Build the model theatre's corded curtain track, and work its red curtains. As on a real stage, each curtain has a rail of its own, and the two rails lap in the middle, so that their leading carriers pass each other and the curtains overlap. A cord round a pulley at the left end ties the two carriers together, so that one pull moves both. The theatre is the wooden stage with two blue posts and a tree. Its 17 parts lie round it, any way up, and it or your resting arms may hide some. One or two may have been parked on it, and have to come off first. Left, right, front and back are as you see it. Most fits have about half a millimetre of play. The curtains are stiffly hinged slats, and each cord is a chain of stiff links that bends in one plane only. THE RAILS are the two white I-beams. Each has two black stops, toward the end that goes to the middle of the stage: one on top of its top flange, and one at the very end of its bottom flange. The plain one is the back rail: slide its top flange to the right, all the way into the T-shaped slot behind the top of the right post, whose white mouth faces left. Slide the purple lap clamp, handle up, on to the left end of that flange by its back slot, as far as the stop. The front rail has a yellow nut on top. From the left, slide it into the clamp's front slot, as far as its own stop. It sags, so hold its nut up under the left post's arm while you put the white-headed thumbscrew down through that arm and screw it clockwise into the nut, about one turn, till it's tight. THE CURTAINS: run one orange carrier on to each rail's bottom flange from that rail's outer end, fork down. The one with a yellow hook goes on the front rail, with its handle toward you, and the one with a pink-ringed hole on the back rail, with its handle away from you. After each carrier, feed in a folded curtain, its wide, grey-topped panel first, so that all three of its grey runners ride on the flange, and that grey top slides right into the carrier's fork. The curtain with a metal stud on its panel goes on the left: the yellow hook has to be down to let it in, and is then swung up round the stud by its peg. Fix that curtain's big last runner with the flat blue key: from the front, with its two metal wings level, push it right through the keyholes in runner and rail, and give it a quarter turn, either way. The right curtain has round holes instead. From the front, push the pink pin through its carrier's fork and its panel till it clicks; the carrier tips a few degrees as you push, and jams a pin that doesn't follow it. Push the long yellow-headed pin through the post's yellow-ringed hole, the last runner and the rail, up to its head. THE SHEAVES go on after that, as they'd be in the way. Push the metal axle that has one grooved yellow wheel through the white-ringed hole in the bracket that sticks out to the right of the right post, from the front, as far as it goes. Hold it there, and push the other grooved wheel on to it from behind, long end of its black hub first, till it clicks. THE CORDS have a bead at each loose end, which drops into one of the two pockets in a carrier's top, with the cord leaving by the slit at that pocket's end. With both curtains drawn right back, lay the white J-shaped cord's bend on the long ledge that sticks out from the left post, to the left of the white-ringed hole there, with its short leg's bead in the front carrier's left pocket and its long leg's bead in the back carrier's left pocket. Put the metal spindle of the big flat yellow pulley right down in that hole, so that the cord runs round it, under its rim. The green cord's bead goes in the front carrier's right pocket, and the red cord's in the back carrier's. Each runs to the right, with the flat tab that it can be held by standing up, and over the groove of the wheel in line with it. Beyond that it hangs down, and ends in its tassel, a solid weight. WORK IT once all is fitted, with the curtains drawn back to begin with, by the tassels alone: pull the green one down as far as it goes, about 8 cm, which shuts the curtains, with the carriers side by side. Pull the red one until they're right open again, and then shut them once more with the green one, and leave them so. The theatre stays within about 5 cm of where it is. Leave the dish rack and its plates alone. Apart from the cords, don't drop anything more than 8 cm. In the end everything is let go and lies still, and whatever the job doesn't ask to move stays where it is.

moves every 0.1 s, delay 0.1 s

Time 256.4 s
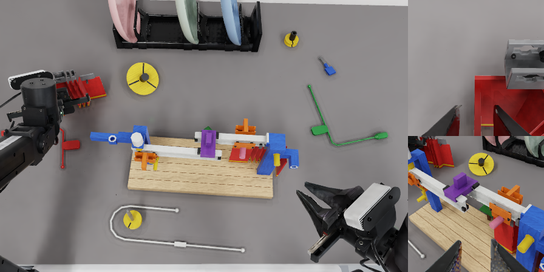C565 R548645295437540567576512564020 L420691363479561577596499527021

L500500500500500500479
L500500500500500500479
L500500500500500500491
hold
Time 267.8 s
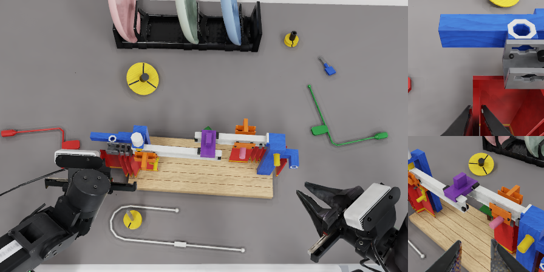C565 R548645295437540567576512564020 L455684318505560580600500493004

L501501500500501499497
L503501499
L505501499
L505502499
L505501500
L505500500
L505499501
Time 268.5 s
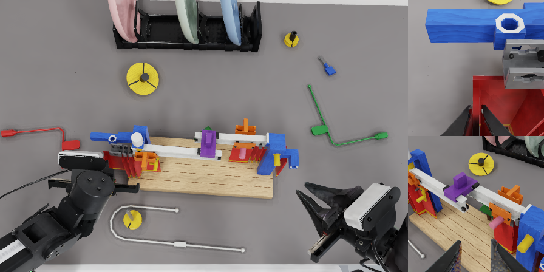C565 R548645295437540567576512564020 L457685318506561579600500492004

L505498501
L507499500
L507499500
L505499500
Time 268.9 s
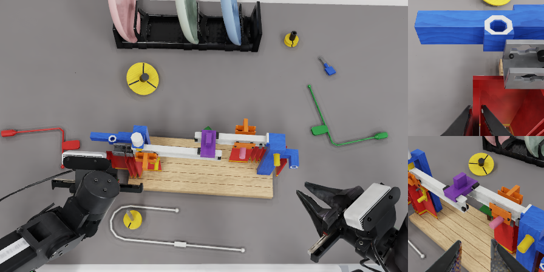C565 R548645295437540567576512564020 L458685318506561579600500493004

L503499500
hold
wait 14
L500500500499500499497
L501499500
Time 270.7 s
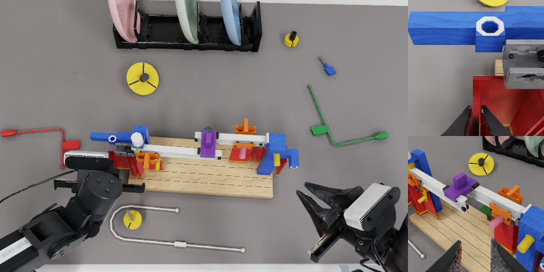C565 R548645295437540567576512564020 L459685318507560579600499492004

L502500500499501499497
L503500500
L504500500
L505500500
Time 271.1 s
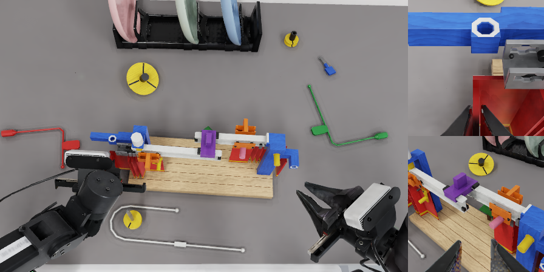C565 R548645295437540567576512564020 L460685318508561579600498491004

L503500500
L502499500
hold
hold
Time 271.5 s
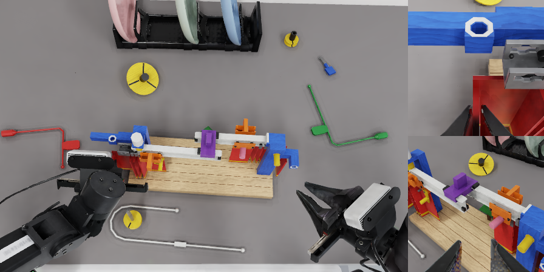C565 R548645295437540567576512564020 L461685318508561579600498492004

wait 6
L502500499
L503500499
L504500500
L504500500501499501497
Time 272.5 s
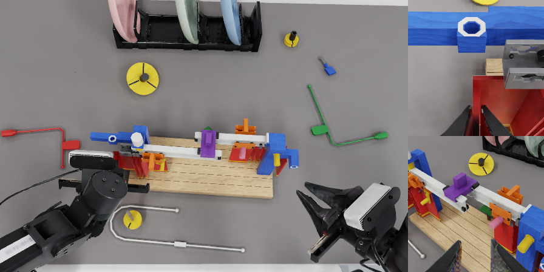C565 R548645295437540567576512564020 L462685317508561579600498491004

L504500500
L504500500
L505500500
L505500499
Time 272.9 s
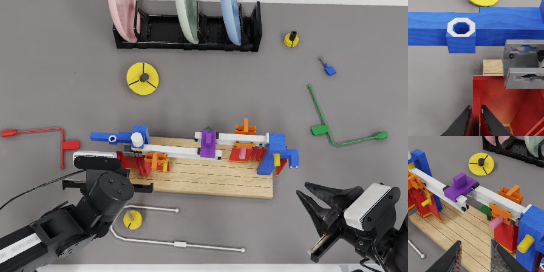C565 R548645295437540567576512564020 L464685317507561579600499492004

L503500500
hold
hold
hold
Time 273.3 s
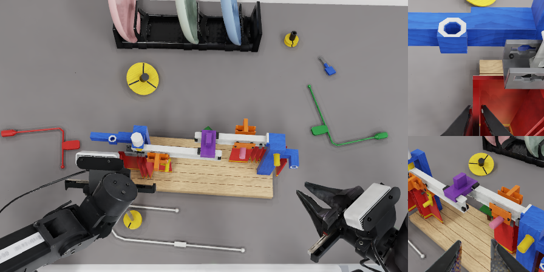C565 R548645295437540567576512564020 L464685317507561579600499492004

hold
L503500499
L506500499
L507500499
L507500499
L506500499
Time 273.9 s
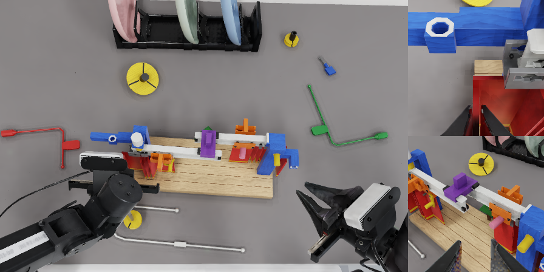C565 R548645295437540567576512564020 L466685317507561579600499492004

L505500499
L502500499
hold
hold
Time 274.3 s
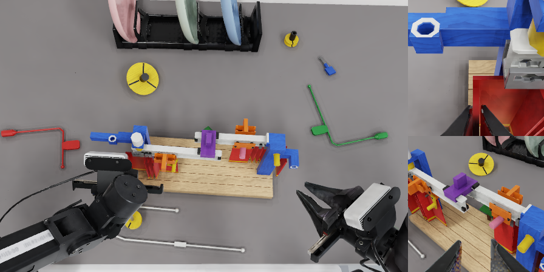C565 R548645295437540567576512564020 L468685317507560579600499492004

hold
L500500500500500500514
L500500500500500500508
hold
hold
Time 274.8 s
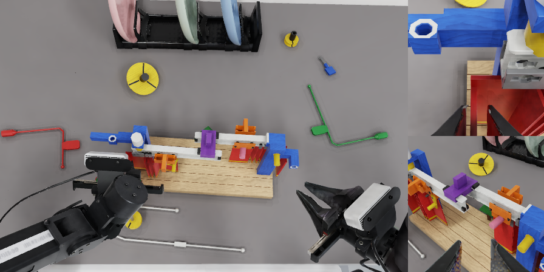C565 R548645295437540567576512564020 L468684317507560579600499492012

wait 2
R500496515500501499500 L499498496
R500493530500502498500 L499495492
R500489537501502497500 L498493490
R499489525 L497495494
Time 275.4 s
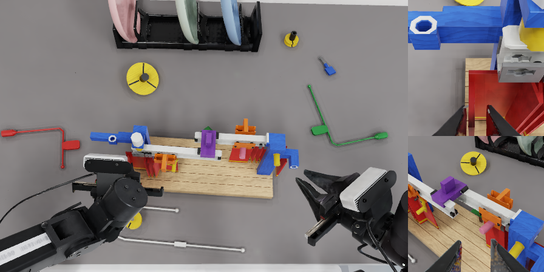C565 R548644302440543567578512562020 L469683315508561579600498491011

R501491525502501499504 L496495495499500501500
R502493531501501499500 L496493494
R503493538501501498500 L496492493498501499500
R502494526 L497496495
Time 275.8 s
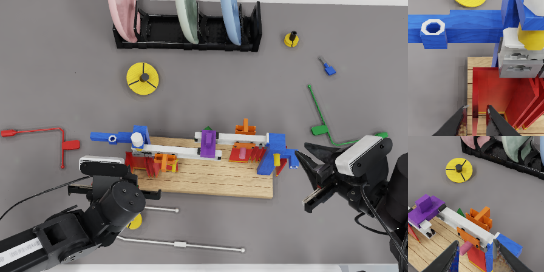C565 R549642314443544569579510560023 L468680313509561579600498491011

R503495525502500499500 L497494494497502499500
R505497531501501499500 L496491493497504499500
R507499538501502498500 L495489493497504499500
R504498525 L496494495497503500500
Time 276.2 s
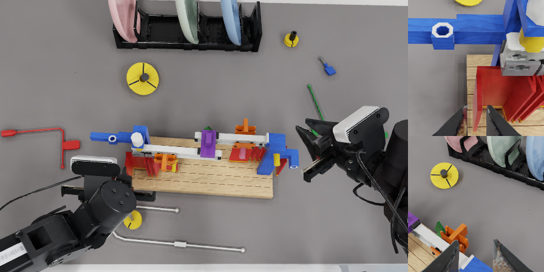C565 R551642325445546570581509558023 L466677311512563577599494489011

R506499525502500499505 L494492496497506498500
R509501531502501499505 L492487497497509496500
R511505537 L492483497497511496500
R506501524501500499500 L496489497497509498500
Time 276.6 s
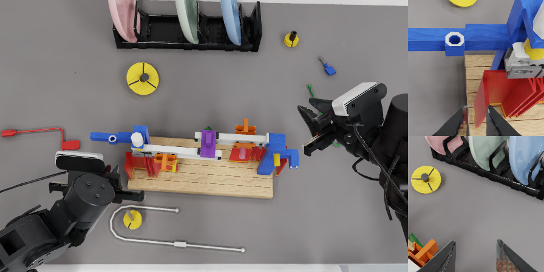C565 R554644336447547571582508556027 L463672310520564574598488483011

R507502524502500499500 L496488494499510498500
R510505528502501499500 L494483491501512497500
R514509534501502498500 L493476490503513495500
R509506524 L497484492502510497500
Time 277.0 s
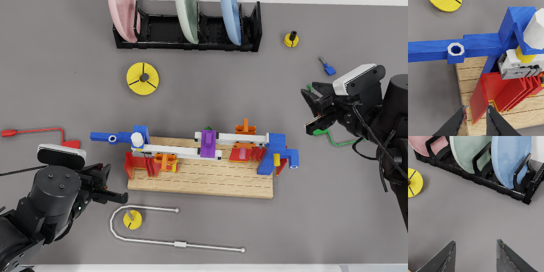C565 R558648347449548572584507555028 L460665308532563571595483472011

R510505523 L499485490503510498500
R513509527501500499500 L497482488505511498500
R516515531500501499500 L496476486508512497500
R510509521 L499484489506509498500
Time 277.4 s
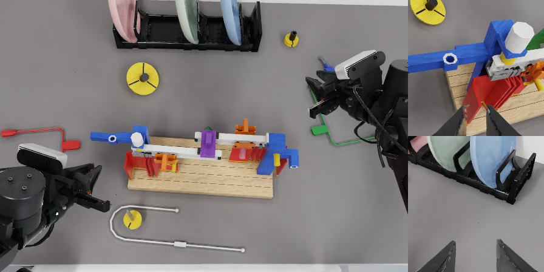C565 R563652356451549572585506553028 L457658305543557570590481461011

R511509520502500499505 L500486487506509499500
R514512524502500499505 L499483485507510499500
R519518529501501499500 L499478483510511498500
R512512520 L501485487507509499500
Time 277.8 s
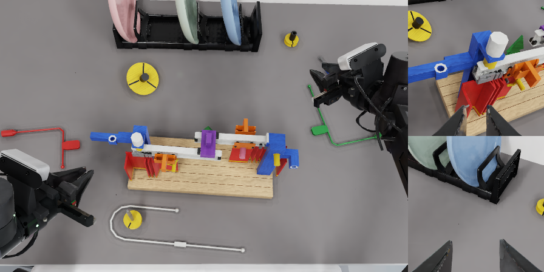C565 R569658365453550573586505551032 L456652300551550570585482451011

R512512518501500499500 L502486486507508500500
R515515521501500499500 L502485483509508500500
R520522525500502499500 L502481480511510500500
R513515517 L502487485508508500500
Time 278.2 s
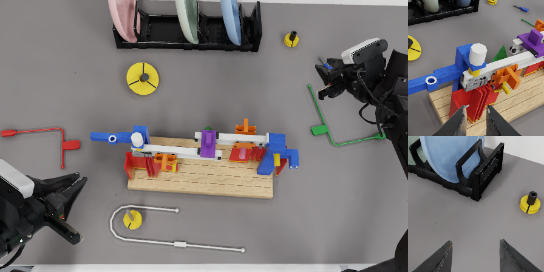C565 R575665372455550574587504550032 L455646295558542570580486442011

R513514515 L503495492504505500500
R518518518501500499500 L503499496501503500500
R522526521 L502500498
R514518514 L502500498
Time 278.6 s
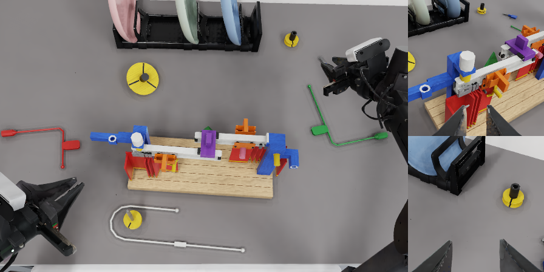C565 R581672379457551575588503548032 L455644292561538570578489438011

R513517512501500500506 L502500499
R516521515501500499506
R521529517500501499500
R514521511
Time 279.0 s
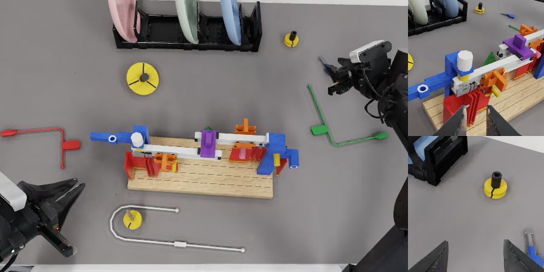C565 R588680384459552575588502547037 L455644292561538569577489438011

R514520509501500500500
R517523511501500500500
R521530511500501500500
R514523508
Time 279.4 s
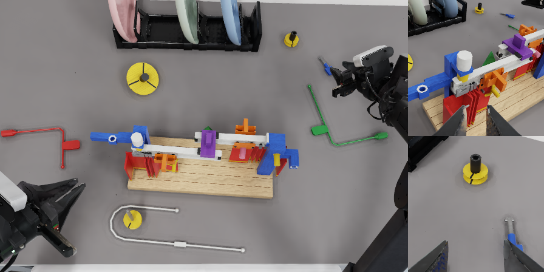C565 R595689387461552576589502545037 L456644292561538569577489437011

R510517507500500500500
R509515506
R510517504
R509517503500500500500
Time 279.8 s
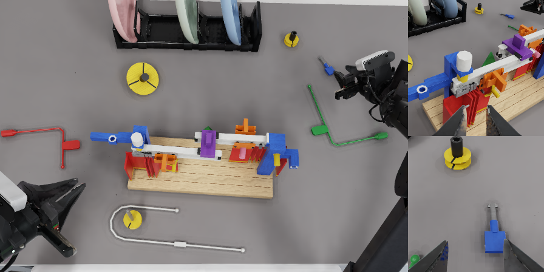C565 R599695389462552576590501544037 L456644292562538569577489437011

R506513503
R504510503
R504509502
R504510502
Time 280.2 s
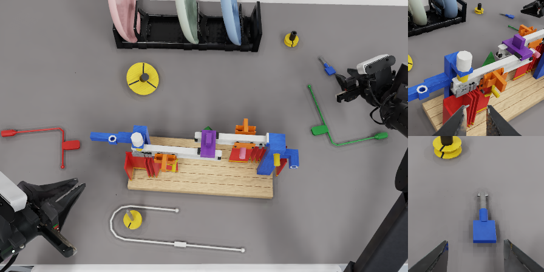C565 R602699390463552577590501544037 L456644292562538569577489437011

R504510502
R503510502
R502508501
R500506501
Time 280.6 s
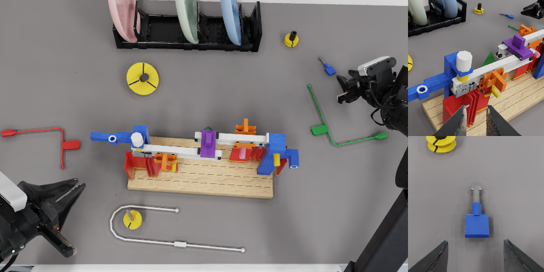C565 R604701391463552577590501543037 L456644292562538569577489437011

R500504501
R499504501
R499505500
R499505500
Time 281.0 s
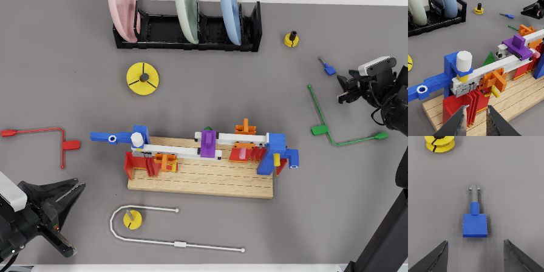C565 R604701391462552577590501544037 L456644292562538569577489437011

R499503500
hold
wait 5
R496506508499501499500
R493510515498500499500
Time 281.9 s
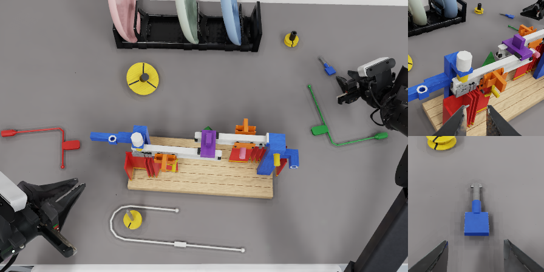C565 R604702391462552577590501544037 L456644292562538569577489437011

R493511516497501498500
R495507509
R497506507
R499507507
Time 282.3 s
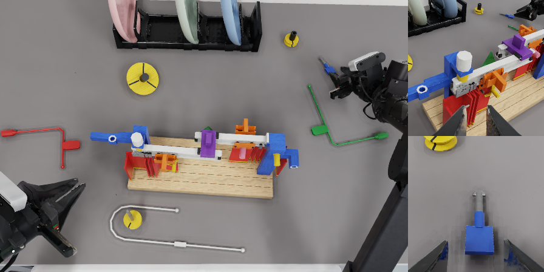C565 R601705396462554575589500545037 L456644292562538569577489437011

R498507508
R497505507
R497504506
R498504506
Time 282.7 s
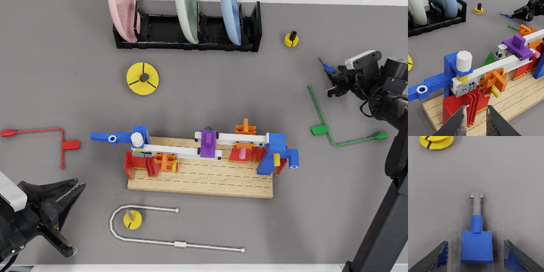C565 R600708399462554575589500545037 L456644292562538569577489437011

R499504507
R499504507
R499502504
R500501502
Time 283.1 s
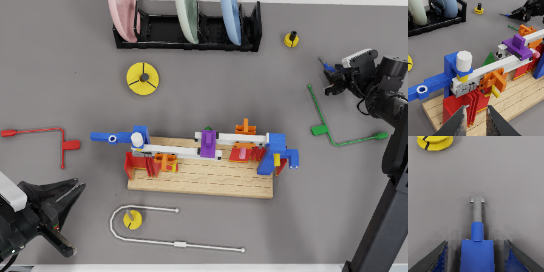C565 R599709401462555575589500545037 L456644292562538569577489437011

hold
hold
hold
R500501501499501500463
R500500501499500500463
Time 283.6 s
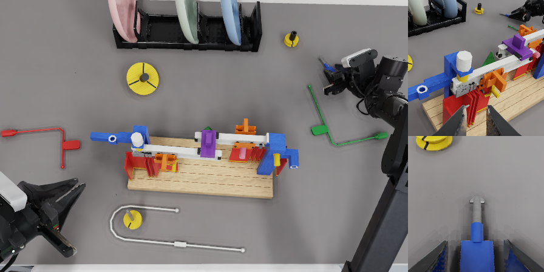C565 R599709401463555575590500545030 L456644292562538569577489437011

R500501500499500500477
R500501499499500500481
R500501499500500500481
R500501499500500500481
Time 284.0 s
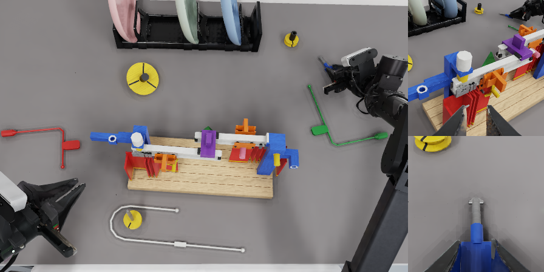C565 R599709401463555575590500544021 L456644292562538569577489437011

hold
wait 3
R500489499
R500478499
R500469500
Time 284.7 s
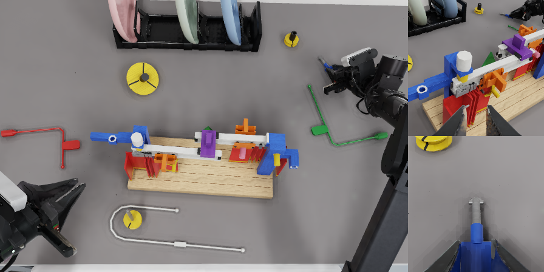C565 R599708401463555574590501544021 L456644292562538569577489437011

R501465502
R501477501
R500489500
R500497500
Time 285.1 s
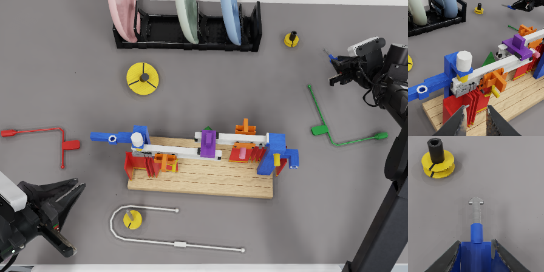C565 R599699401463555575590500544021 L456644292562538569577489437011

R501497501
R501496501
R500496501
R500496501
R500496501
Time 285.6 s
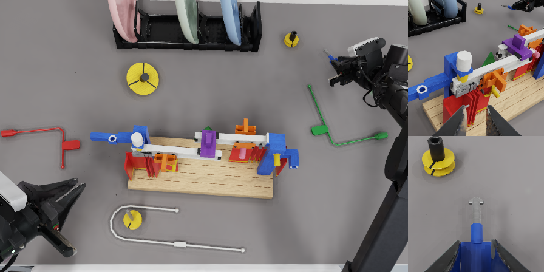C565 R599699401463556574590501544021 L456644292562538569577489437011

R500497501
R500498501
hold
hold
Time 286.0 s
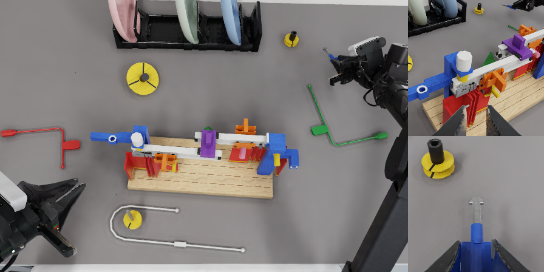C565 R599698401463555575590500544021 L456644292562538569577489437011

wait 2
R485497500497503501490 L492500505500495500507
R471495501495505502490 L485500509500490501507
R461495501494507503490 L481500511500488501500
R472500499495505503490 L487501508500491501500
R477502496494507503490 L486500507500492500508
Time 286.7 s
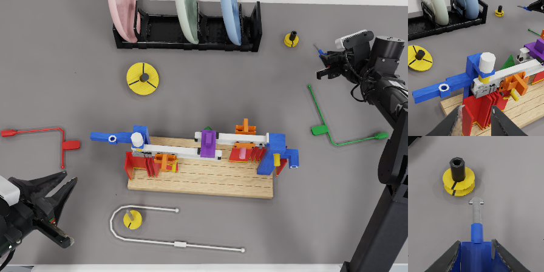C565 R588695402465557574591503541021 L451644295553538575584490446018

R477500494494510503490 L482500509500489500508
R468496494494510503490 L480500509500488500505
R473498497496506502490 L487501506500492501500
R478498494496507502490 L485501505500491500508
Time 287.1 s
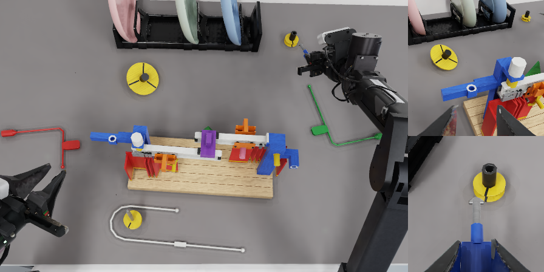C565 R577693400469560573594508533021 L445644298543538582590490457025

R477499491495510503490 L481501506499489500508
R469495490495511503490 L478500507499487500500
R475497493497507502490 L487500504499492500500
R479498490497508502490 L485500504500491500508
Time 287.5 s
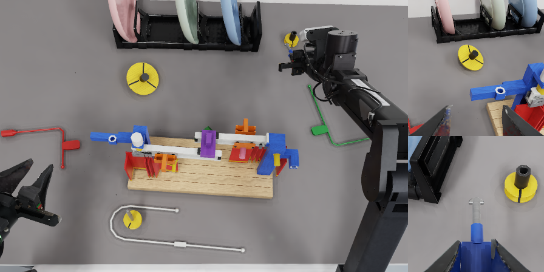C565 R566691398473563573596512525021 L439644300532538587595491469033

R479497487497510503490 L479500504500489500508
R473493486497511503490 L475500505500487500505
R478495490498507503490 L487500502500493500500
R483496488498508502490 L486501501499492500508
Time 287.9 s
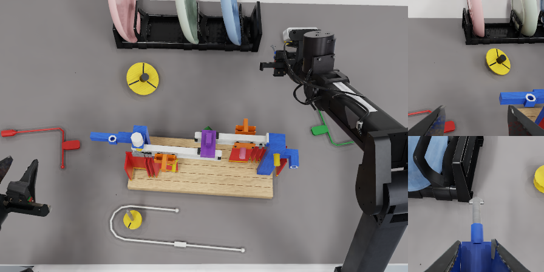C565 R556688394477564574597516517021 L432644302519538590598491483040

R482495484498510502490 L479501501499488501508
R478492482499511503490 L475501501499487501500
R472490481500508504490 L476501500499487500508
R475490481500508504490 L478500499500488500508
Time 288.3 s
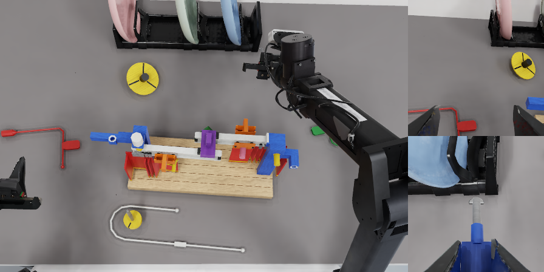C565 R547684388481564575598519508021 L425644302506539592600492497049

R476489481500508504490 L477500498500487500500
R487494488500506503490 L485500498500491500500
R488493487500504503490 L485500497500491500508
R481490484500502503490 L480500496500489500508
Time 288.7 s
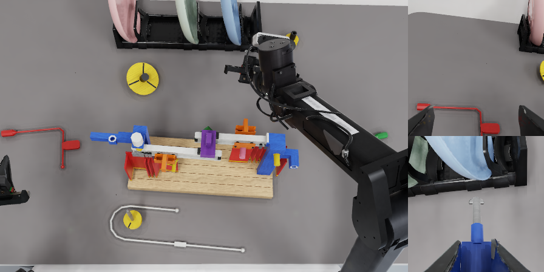C565 R538680382482562576597524503021 L419644302494539592599492510057

R477485482501502504490 L477500495499487500500
R482490486501501503490 L486501497499492500500
R486491486500501503490 L485501496499492500508
R484489483500501504490 L480500493500489500508
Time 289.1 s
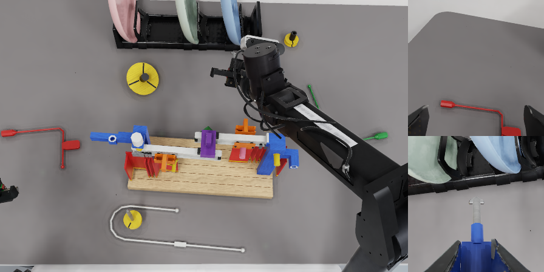C565 R529674376478560577595529504021 L412644300481539590597493523064

R479485480501500505490 L478500492500487500505
R484491485500500503490 L488500495500492500500
R487492485500500503490 L486500494500491500508
R485489481500500504490 L481500491500489500508
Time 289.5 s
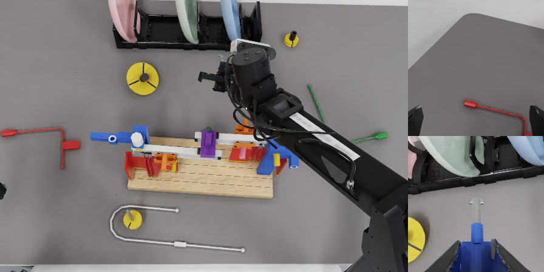C565 R521669370472558577593535507021 L406644298470539587593494535072

R481483477500499505490 L478500489500487500500
R486490484500500503490 L487500493500492499500
R489492484499500503490 L488501493500492499508
R486489479500500504490 L485501490500490500508
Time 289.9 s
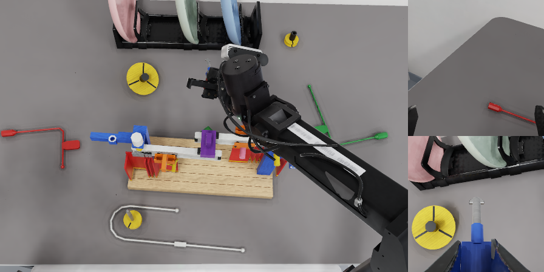C565 R514663362466556576591540510021 L400644295458538582587493548080

R483483475500499505490 L481500487500487500505
R487490482500499504490 L487500491500491500500
R491492482499500503490 L494500496500496500500
R489489478499499504490 L497500498
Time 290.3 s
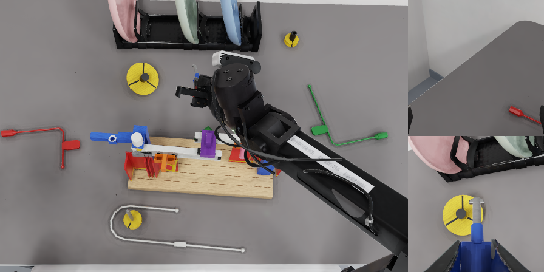C565 R507658354460554574588546514021 L395644292449538577582494558085

R485485472499498506490 L498500499
R490491481500499504490
R492492481499500504490
R491490475499499504490
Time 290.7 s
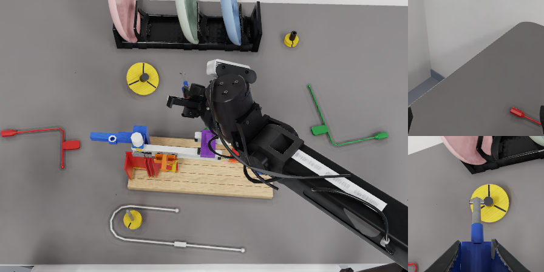C565 R502652346453551572584552517021 L395644292448538577581494558085

R490485471499499506490
R493491480499499504490
R495493481498500504490
R494492475498499504490
